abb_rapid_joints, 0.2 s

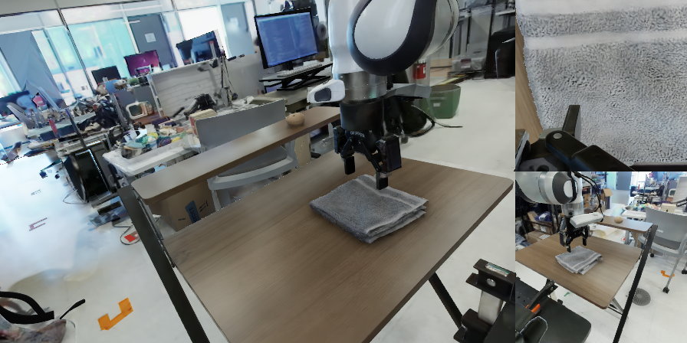R joints -16 42 15 -112 -18 151 -66, 603 -1 68, -1 2 -100, -98 22 2, 88. Camera 274 425 361, 79 -45 -40, -56 -80 -21
MoveAbsJ [-16.0,41.8,14.9,-111.6,-17.9,150.5,-66.1], vmax, fine, tool0;
g_MoveTo 88.1;

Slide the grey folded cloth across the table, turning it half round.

MoveAbsJ [-15.5,43.2,14.3,-111.2,-20.5,151.8,-69.4], vmax, fine, tool0;
g_MoveTo 88.6;
